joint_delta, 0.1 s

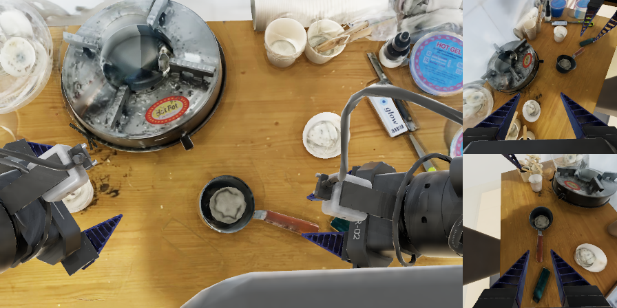R joints -27 -72 60 -126 -72 31 -118, 224 -83 82, 9 71 -70, 97 -21 -9, 46. L joints 17 49 -1 -139 61 61 123, 267 172 130, 38 -55 -74, -86 -51 -6, 88. Camera 148 19 880, 19 -1 -98, -5 -100 0

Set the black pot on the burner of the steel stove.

R479528494499534554573499 L533506535529564464550501
